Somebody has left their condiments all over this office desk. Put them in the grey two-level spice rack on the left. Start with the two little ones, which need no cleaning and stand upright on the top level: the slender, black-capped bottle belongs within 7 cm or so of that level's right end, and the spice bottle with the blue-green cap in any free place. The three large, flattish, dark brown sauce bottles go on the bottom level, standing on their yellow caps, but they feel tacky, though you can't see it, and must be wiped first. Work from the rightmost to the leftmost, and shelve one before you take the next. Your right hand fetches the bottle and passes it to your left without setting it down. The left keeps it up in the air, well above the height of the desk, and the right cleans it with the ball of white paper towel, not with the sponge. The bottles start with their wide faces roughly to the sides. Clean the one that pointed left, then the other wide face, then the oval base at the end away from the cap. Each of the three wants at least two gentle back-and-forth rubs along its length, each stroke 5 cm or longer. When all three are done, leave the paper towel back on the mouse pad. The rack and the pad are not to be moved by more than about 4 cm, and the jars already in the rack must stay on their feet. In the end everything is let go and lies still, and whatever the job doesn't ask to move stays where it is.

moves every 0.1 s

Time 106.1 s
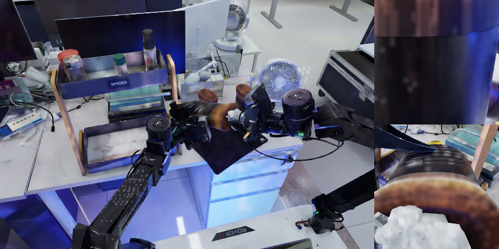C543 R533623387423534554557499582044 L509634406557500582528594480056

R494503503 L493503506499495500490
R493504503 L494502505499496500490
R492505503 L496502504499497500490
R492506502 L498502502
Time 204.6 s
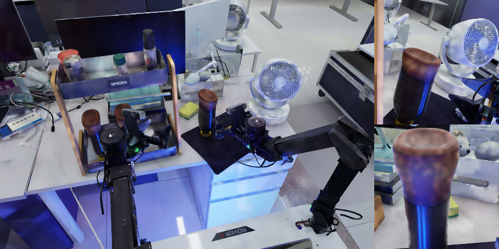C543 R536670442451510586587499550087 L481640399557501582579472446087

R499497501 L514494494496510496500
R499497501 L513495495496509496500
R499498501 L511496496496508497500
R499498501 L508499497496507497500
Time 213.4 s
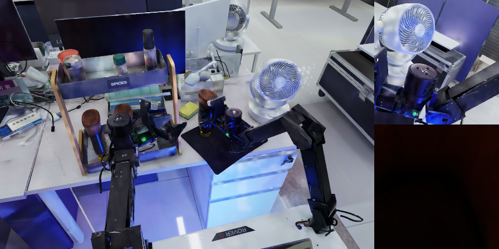C543 R520682467448509585585498552059 L496635398582502557554464424087

R501474500 L528501502500518502500
R501462500 L523501501500515502500
R501448500502499502490 L518499500501512502500
R500436500505499505490 L516499500501510501500
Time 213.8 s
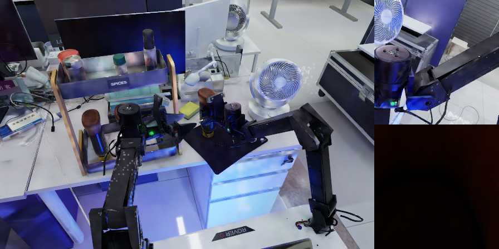C543 R521679467449520584585496553059 L505636399591504541540464416087

R500430490505493509490 L513499500500508501500
R501432480504488510490 L511499500500507501500
R500444481504488509490 L508498500501505500500
R500454476502485509490 L505499499501503500500
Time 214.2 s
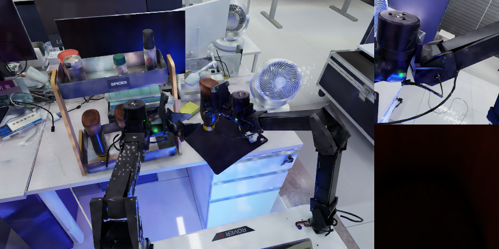C543 R522665461439519577578501562059 L508637400594505535534464413087

R502459470500482509490 L502497499
R502456464499479510490 L501497499
R502450464500478511490 L501497499
R501450462501477511490 L501497499
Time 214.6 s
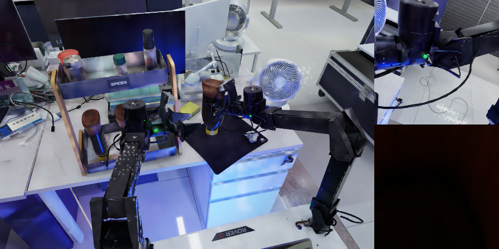C543 R523658450422522558561511578059 L508637400594505534534464413087

R502454461500478510490 L501497499
R502457461500478509490
R502458461499477509490
R503458460499477509490
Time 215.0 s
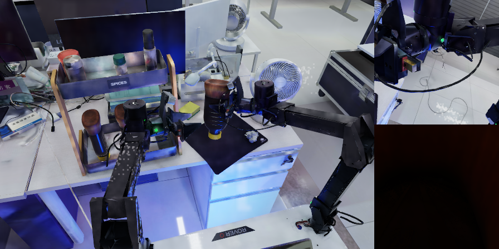C543 R525651437409521535539522589059 L508636400594505534533464413087

R503456459500477509490
R504454459500477509490
R504455458500476509490
R505459459500477508490
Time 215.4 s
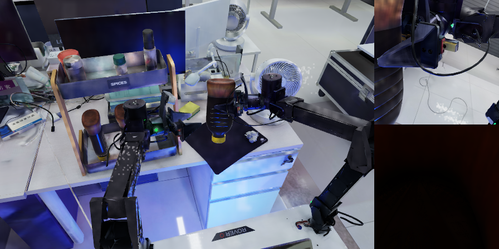C543 R526642425402516509514531594059 L508636399594505534533464413087

R505463461500479508490
R505468469500484507490
R505471474501486506490
R505474478502488505490
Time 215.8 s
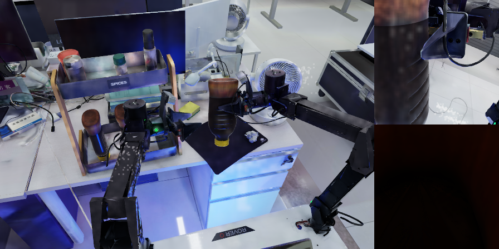C543 R526636416401511492496536593059 L509636399594505534533464413087

R505476479502489505490
R505477480502490505490
R505478483502491505490
R504478484503492504490
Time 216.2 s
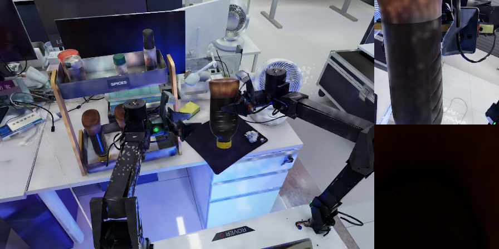C543 R527633412402509483488539591059 L509636399594505534533465413087

R504479484504493504490
R504481484503493504490
R504482484503492504490
R504483486503493504490
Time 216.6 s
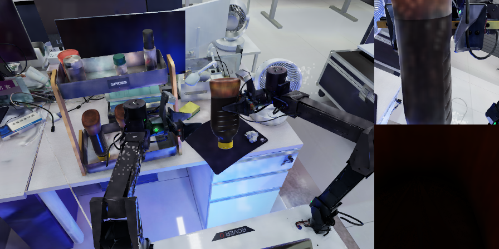C543 R527632410403508479483539590059 L509636399594505534533465413087

R504483489504495504490
R503485491504496504490
R503485492504497504490
R503486492504497503490
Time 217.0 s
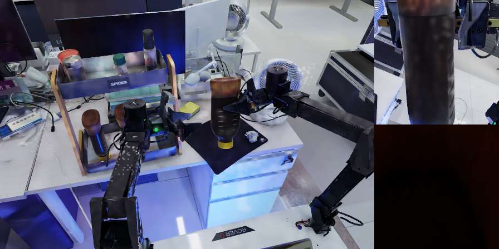C543 R527631409403507478482539590059 L509636399594505534533465413087

R503487492504497503490
R503487492504497503490
R503486492504497503490
R503486492504497503490
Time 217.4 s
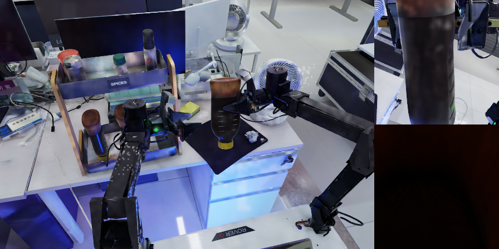C543 R527631409403508478482540590059 L509636399594505534533465413087

R503486492504497503490 L513504504499505500500
R503486492504497503490 L527507509498510499500
R503486492504497504490 L535509511498510499500
R503489493504497503490 L532506510499508499500
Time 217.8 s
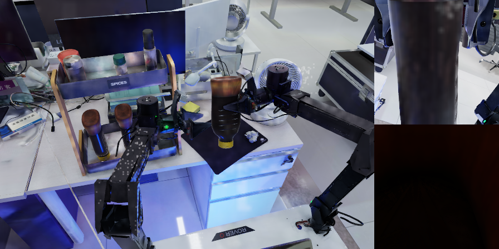C543 R528629409403507477481538591059 L519639402597505522522462410087

R502492494503498502490 L521502508500504499500
R502493495502498502490 L517501507
R502493495502498502490 L517500506
R502493496502498502490 L516500505
